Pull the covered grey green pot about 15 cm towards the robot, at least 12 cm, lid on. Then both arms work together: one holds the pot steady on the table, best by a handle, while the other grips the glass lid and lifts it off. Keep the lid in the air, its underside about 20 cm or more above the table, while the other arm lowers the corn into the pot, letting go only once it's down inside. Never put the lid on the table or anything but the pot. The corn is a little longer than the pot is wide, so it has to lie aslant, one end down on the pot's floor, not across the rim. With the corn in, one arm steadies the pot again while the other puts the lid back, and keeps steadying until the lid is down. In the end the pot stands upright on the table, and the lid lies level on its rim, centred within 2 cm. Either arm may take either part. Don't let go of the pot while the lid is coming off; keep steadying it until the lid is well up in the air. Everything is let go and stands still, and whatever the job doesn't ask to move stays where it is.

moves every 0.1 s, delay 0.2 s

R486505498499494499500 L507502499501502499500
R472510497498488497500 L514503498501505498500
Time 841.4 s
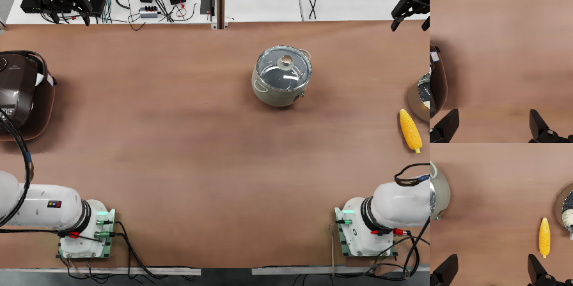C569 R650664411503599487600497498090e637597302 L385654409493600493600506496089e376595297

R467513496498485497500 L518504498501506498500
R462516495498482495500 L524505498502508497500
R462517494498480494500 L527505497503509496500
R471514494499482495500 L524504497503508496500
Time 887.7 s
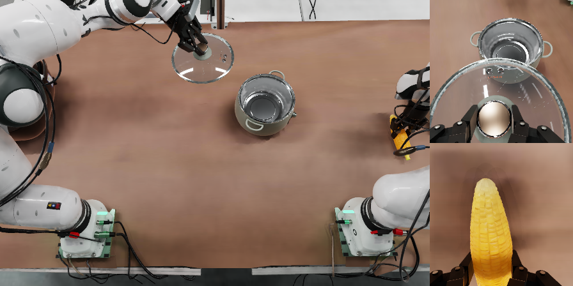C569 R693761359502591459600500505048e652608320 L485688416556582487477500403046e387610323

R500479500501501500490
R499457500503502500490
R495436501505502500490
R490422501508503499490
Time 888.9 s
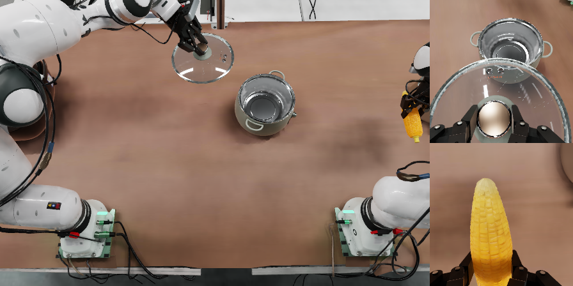C569 R679723366504595470600495499048e642595290 L485688416556582487477500403046e387610323

R446490504507504503490
R446491505507503503490
R445491506508503503490
R445491506508503503490
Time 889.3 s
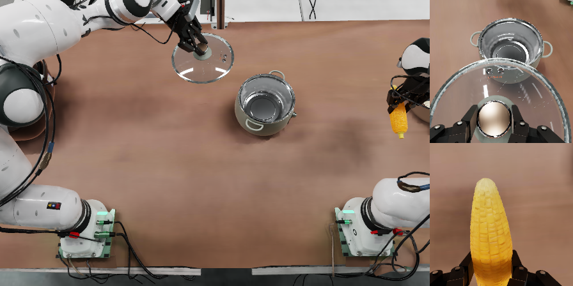C569 R663719369504597475600495496048e638594283 L485688416556582487477500403046e387610323

R446491506509503503490
R446491507509503503490
R447492508509503503490
R448492508509503503490
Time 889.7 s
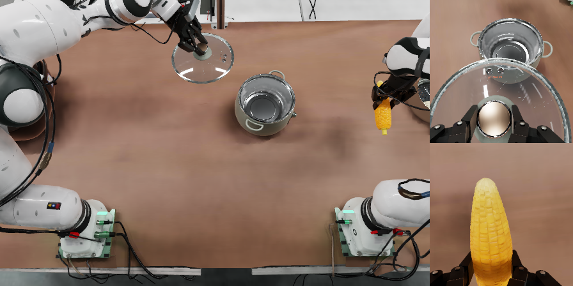C569 R650717371504598479600495494048e636593280 L485688416556582487477500403046e387610323

R448492508509503503490
R448492508509503503490
R448492508509503503490
R448491508509503503490
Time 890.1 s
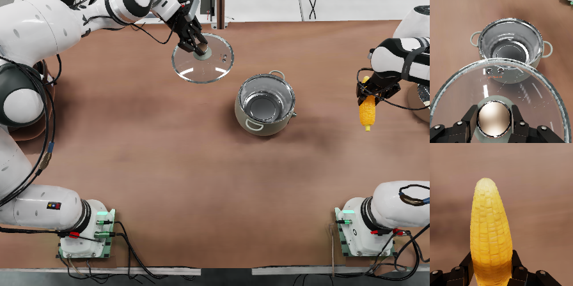C569 R636715374504599484599495492048e635593278 L485688416556582487477500403046e387610323

R449491509509503503490
R450490509509503503490
R449490510508503503490
R449489512508503503490
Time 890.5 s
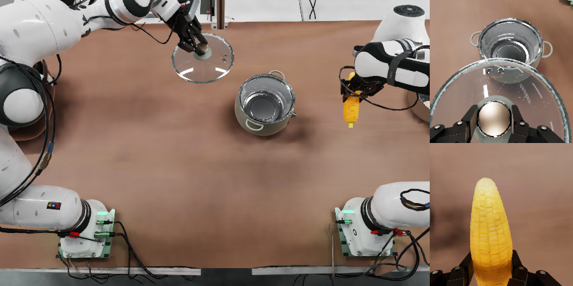C569 R621714377505599490599494489048e633593277 L485688416556582487477500403046e387610323

R448490513508503503490
R448491514507503504490
R447494514507503504490
R447496515506503504490
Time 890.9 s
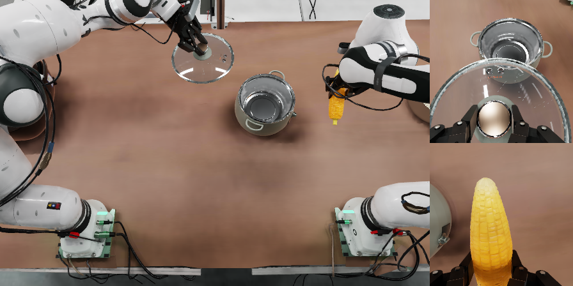C569 R605711380506600497599494487048e631594277 L485688416556582487477500403046e387610323

R446499516506503504490
R446500517506503504490
R448500518506503503490
R449501518506503502490
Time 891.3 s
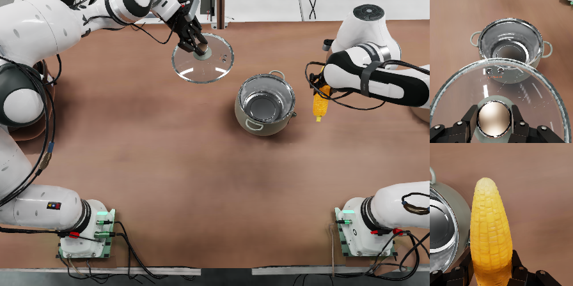C569 R593709382505600502599495484048e629594278 L485688416556582487477500403046e387610323

R450501519506502502490
R450501519506502502490
R450502519506502502490
R450502519506502501490
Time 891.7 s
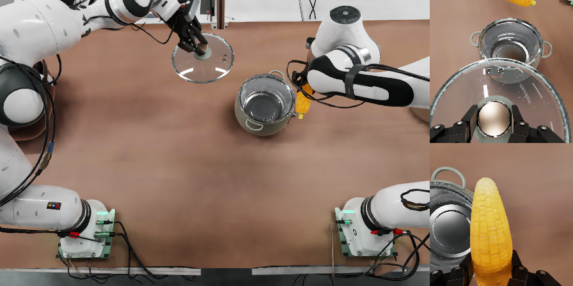C569 R578709385505600507598497481048e627594283 L485688416556582487477500403046e387610323

R452502518506502501490
R462502515504501502490
R467501514504501502490
R472501514503501502490
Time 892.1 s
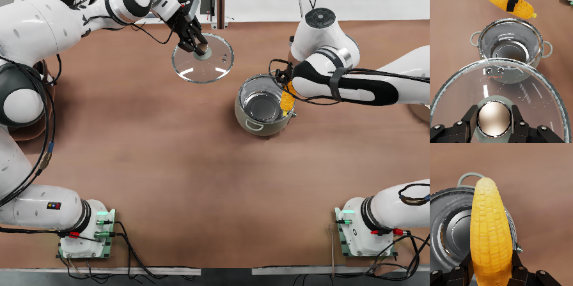C569 R563710388506599513598497478048e624596291 L485688416556582487477500403046e387610323

R474500513504501502490
R476500511503500502490
R479500509503500502490
R481500508503500502490
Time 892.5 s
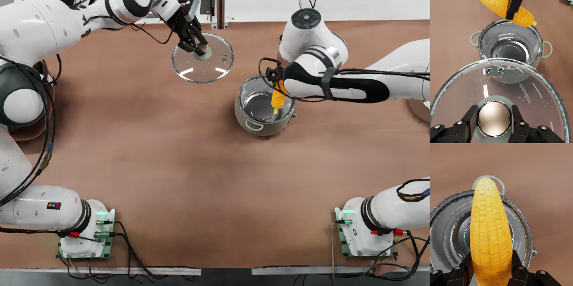C569 R557710391506599515597497477048e623597295 L485688416556582487477500403046e387610323

R483500508502500502490
R484500507502500502490
R485500507
R485500507
